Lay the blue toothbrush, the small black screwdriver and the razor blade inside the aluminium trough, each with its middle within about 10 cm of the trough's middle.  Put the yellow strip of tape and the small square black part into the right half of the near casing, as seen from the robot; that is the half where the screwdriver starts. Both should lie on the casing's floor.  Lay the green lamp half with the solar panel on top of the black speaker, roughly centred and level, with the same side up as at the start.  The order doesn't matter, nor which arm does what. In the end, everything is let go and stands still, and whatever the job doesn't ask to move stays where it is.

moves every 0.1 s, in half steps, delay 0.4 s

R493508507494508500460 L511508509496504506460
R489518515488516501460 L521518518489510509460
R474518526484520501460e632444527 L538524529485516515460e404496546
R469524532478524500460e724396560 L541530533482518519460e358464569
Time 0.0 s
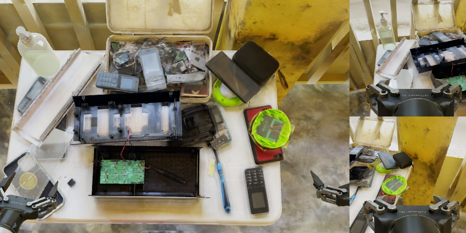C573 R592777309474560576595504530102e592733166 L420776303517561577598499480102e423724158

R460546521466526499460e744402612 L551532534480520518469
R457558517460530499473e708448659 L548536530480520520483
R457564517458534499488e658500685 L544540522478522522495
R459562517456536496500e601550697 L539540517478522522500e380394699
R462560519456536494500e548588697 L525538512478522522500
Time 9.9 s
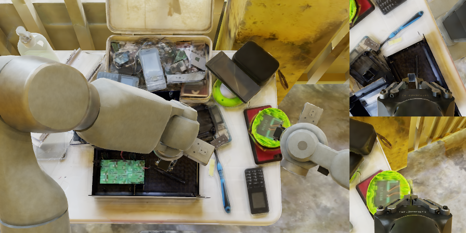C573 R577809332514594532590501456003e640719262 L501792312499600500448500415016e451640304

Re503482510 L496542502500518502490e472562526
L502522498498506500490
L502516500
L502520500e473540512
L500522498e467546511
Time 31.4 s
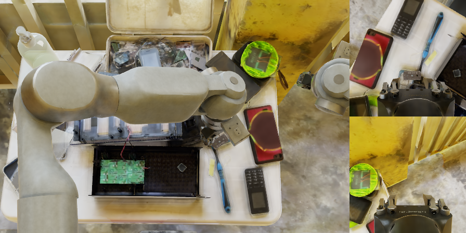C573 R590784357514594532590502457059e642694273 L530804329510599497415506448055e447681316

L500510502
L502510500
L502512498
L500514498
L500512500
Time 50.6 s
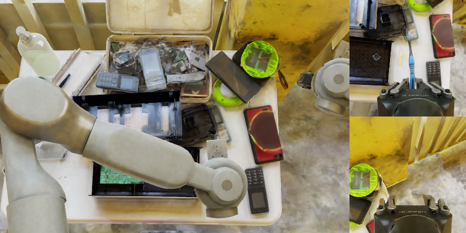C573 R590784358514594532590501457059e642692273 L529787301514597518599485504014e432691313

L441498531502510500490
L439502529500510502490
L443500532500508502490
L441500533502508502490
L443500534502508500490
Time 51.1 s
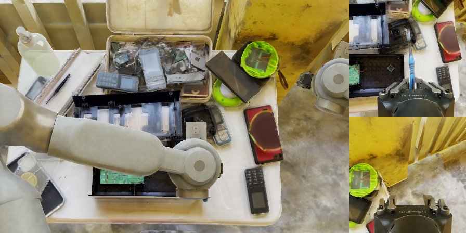C573 R590784357514594532590501457059e642692273 L514784309514598517599487493014e417685307

Re498488504 L441502531500508500490
Re498488506 L439502535500508502490
L441500535502508502490
R487504489498498500467 L441500535502508500490
R472510478496496500467 L439500533502508500490
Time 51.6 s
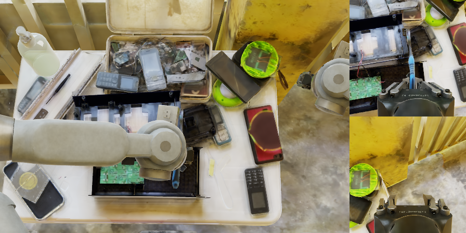C573 R589784357514594532590502457059e642692274 L499784316514598516598489484014e402681298

R464512473496496502477 L439500535502508502490
R455516466494494502493 L441502533500508502490e474478470
R447518458492492501500 L441502535500508502490e476476470
R439518455494490502500 L437500535502508502490
R443518455494492502500 L439500535502508502490
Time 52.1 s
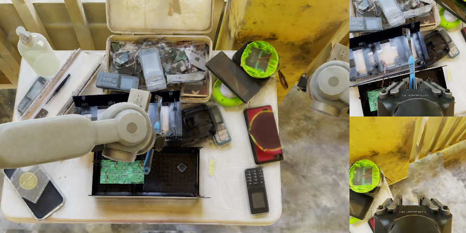C573 R585785355513594531591501459028e641692275 L484784325513598515597491475014e391679288

R441520455492490501500 L439502535500508502490
R443518457492490501500 L441502535502506502490e488472479
R443518455494492502500 L437502535502506502490e505430490
R444520453494492502500 L435500533500510502490
R444520453492492501500 L433500535502508504490
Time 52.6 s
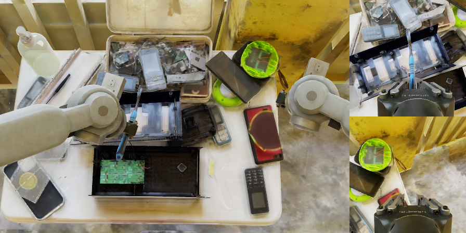C573 R571789345509596526594500465026e638694280 L469785333513598514594493466014e386673281

R443518455492492501500 L431502537502508504490
R443518455494490502500 L435502533500508502490e528440506
R445518455494490502500 L433500537502508504490e524452504
R445518455492492501500 L435500537502508504490
R443518455492492501500 L437502535500508502490
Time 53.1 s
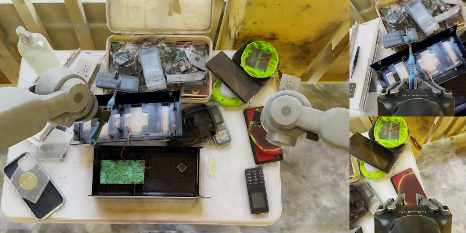C573 R556793334506597521596500471026e632697287 L454785341513598514591494458014e388660279

R445518455494490502500 L437502535500508502490e516480505
R448520454494490502500 L435504535502508502490e519480512
R447520456492492499500 L437506537502510502490
R447518458492492499500 L435510533502510504490
R457516466494494500500 L452532528502510504490
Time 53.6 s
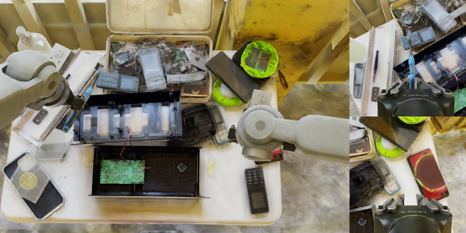C573 R541797324502599516598501478026e624702295 L438786349512598513587496451014e392653280

R470514474496496500500 L467554517500510502490e541506545
R478512478498496500500e474492520 L473558510500510502490e546504550
R489508487e483484517 L477532506500506504490
R498504496 L490528501
R500502498498498498500 L502530502500504500490
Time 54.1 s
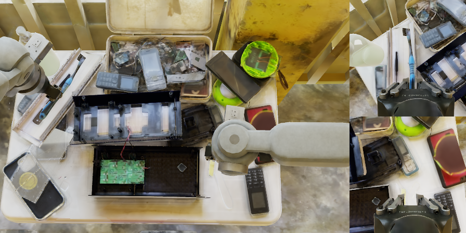C573 R528801314500599511599501484026e616706301 L425792357512598513582498442014e395653284

R500502498 L502532498e526508526
R502502502 L504526500e528502524
R502502502 L498522498
R502502502 L498518496
R504502500e497482508 L500514498
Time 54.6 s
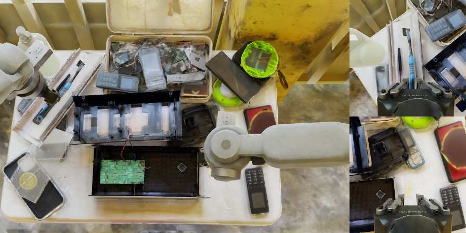C573 R526802312500600509599501486026e613706303 L423801358511599513580500440014e401655291

R506504500e497480508 L502512500e515502513
R506502502 L504512500e519500514
R504502502 L500512498
R504502502 L500512496500502500490
L500508498
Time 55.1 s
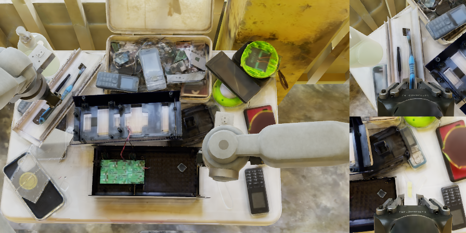C573 R525802311500600509599501486026e612705304 L422805358510599513580500440014e405656295

hold
hold
hold
hold
R500504500
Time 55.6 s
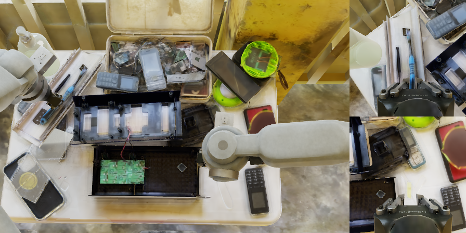C573 R525803311501600510599501486026e611704305 L422807358510599513579500439014e407657296

R498508500
R500512500
R500510498
R500510498
R498512500
R500514498
R500510498
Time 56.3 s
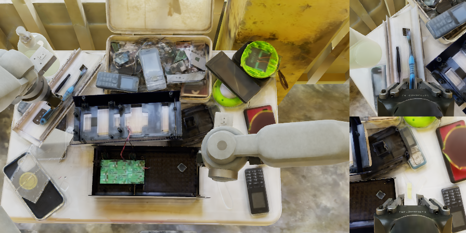C573 R525804312501600510599501486026e611704305 L422807358510599513579500439014e407657296

R500510498
R500512500500502502500
R500514500
R502510500
R502510500
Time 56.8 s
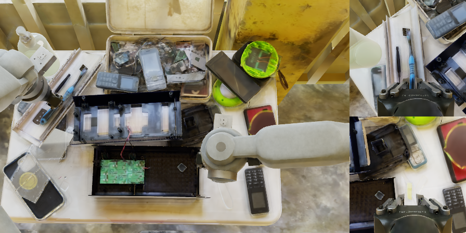C573 R525806312501600510599501486026e610705305 L422807358510599513579500439014e407657296

R500512500
R500514498
R500510498
R502510498
R500510500
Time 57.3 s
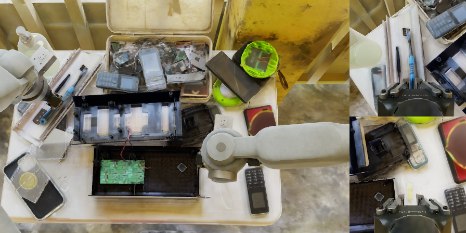C573 R525809312500600510599502485026e610707305 L422807358510599513579500439014e407657296

R500510500
R500510500
R500510498
R500510498
R500510498
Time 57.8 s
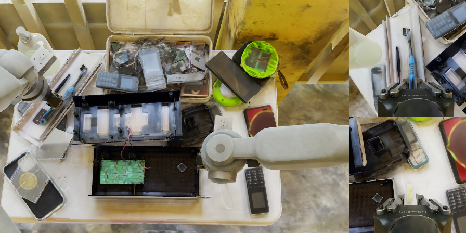C573 R525811312500600510599502485026e610708305 L422807358510599513579500439014e407657296

R502510498
R500500500
hold
hold
hold
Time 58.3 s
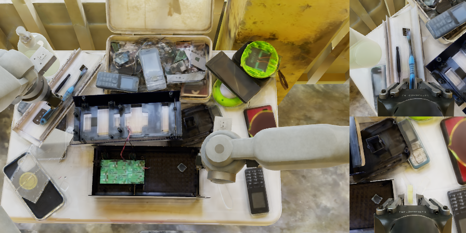C573 R525813312500600510599502485026e610708305 L422807358510599513579500439014e407657296

R500504500
R500506500
R500506500500500500474
R500506500500500500474
R500502498500500500485
R500502498500500500488
R500502498500500500488
R500502498500500500488
hold
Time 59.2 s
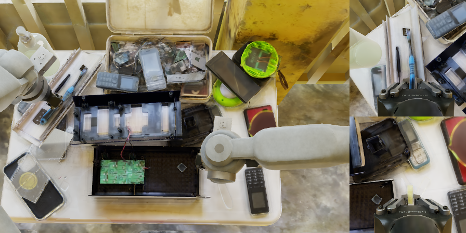C573 R525813312500600510599501485013e610708305 L422807358510599513579500439014e407657296

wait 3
R500486498 L500500500500500500514
R500470498 L500500500500500500507
R500448500500496500490 L502496500500500500505
R500438502502492500490 L502494500
R490444501502480502490 L500478500
R482456495500468502490 L498464500e509470493
R469470489500466500490 L499450492e505458484
R453476486502466500490 L499446482
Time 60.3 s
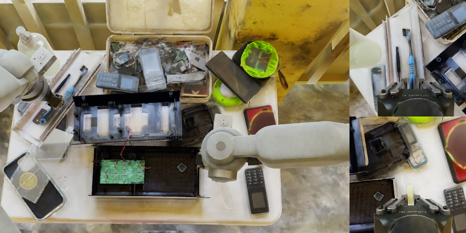C573 R525805312500600509599501488013e610705306 L423806358510599513579500439022e407655295

R443486481500466500490 L502448470498500500538
R441492481500466500490 L501452462498500500538
R439498481502468500490 L501452460500500500527
R439502483502468500490 L499452458500500500509
R447512484500466500490 L501462464e506458472
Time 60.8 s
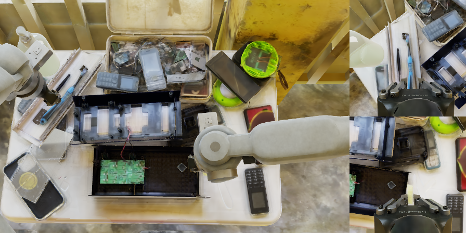C573 R516798309497600509598501518013e604700309 L423794355510599513579500438032e407646291

R457518489500466500490 L500472472e513464483
R475530490500468498490 L500482480
R486536495500470500490 L501490488
R496526496500482500490 L502494494
R502522500e490496503 Le518490505
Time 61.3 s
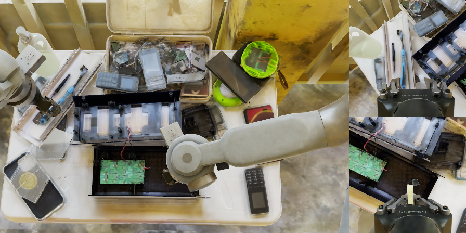C573 R502800305494600508588501547013e592701315 L423784347510599513578500438059e406636283

R498520498e490498503 Le519490510
R502518504
R500516500
R502514500
R500512498
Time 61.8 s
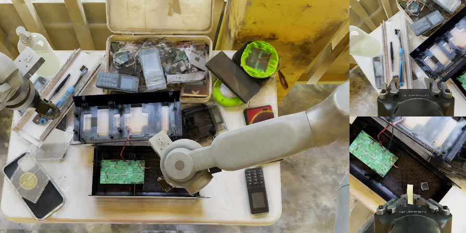C573 R500807304493600507581501559013e588702316 L423782345510599513578500438059e408633282

R500512500 Le513494507
R500512498 Le515494507
R500510500
R500506500
hold
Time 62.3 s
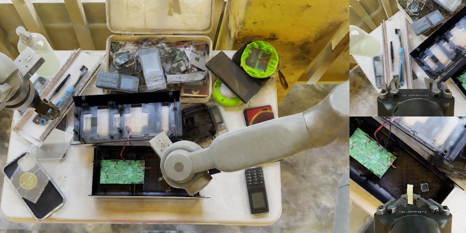C573 R500810304493600507581501559013e587704316 L423782345511599513579500438059e409633283

hold
hold
hold
hold
hold
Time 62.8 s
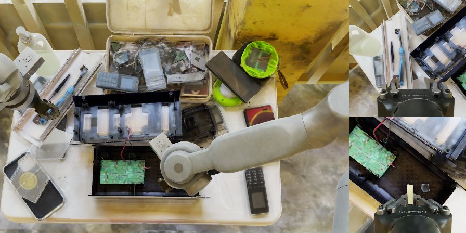C573 R500811304493600507581501559013e587705316 L423782345510599513579500438059e411632283

R500500500500500500514
R500498500500500500510
R500496500500500500507
R500494500
R500470500
R500448500
R518444505500498500538
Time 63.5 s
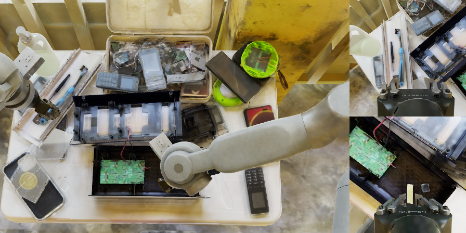C573 R500811304493600507581501559022e587704316 L423782345510599513579500438059e411632283

R539452509500498500538
R553458512502500500527
R556462508502500500509
R558464507
R558464507e558448477
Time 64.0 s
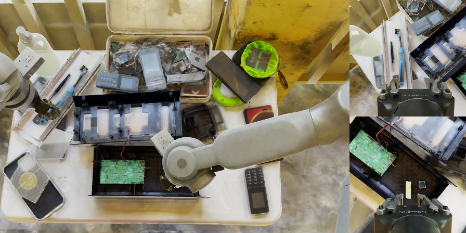C573 R504802305494600506581501559051e592698315 L423782345510599513579500438059e411632283

R557464509e556444474
R559464511
R536480505
R530482502
R534480503e530462478
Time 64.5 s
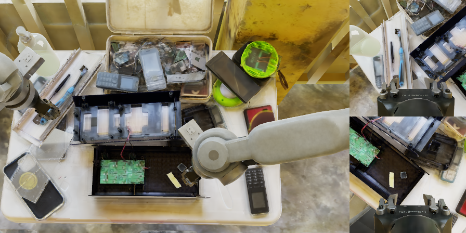C573 R519793307494600507581501559059e606689310 L423782345510599513579500438059e411632283

R538478507e530454476
R524486504
R518488503
R516488501
R518488503e509464489
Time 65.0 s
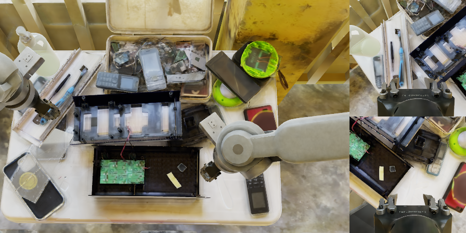C573 R528788309494600507581501559059e615681304 L423782345510599513579500438059e411632283

R514490501e503458492
R514492505
R510494501
R510494501e500470494
R510492501e496462494
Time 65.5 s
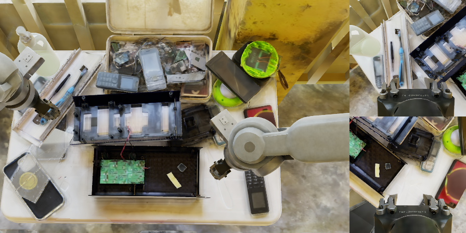C573 R532785309494600507581501559059e619675301 L423782345510599513579500438059e411632283

R512492503
R506494500
hold
Re494482500
Re494482502
